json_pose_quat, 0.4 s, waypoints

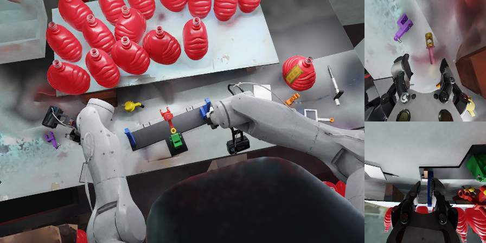R 447 -163 97, 24 2 -97, -11 99 -1, 23. L 558 314 44, 28 46 -84, 86 -51 1, 72. Camera 163 35 1042, 31 -8 -95, -26 -97 0
{"right": {"position": [0.447, -0.163, 0.097], "rotation": [0.122, -0.053, 0.991, 0.004], "gripper": 0.023}, "left": {"position": [0.558, 0.314, 0.044], "rotation": [0.135, -0.834, -0.475, -0.244], "gripper": 0.072}}

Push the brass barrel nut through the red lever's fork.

{"right": {"gripper": 0.025}, "left": {"position": [0.566, 0.328, 0.017], "rotation": [0.142, -0.831, -0.478, -0.246], "gripper": 0.073}}
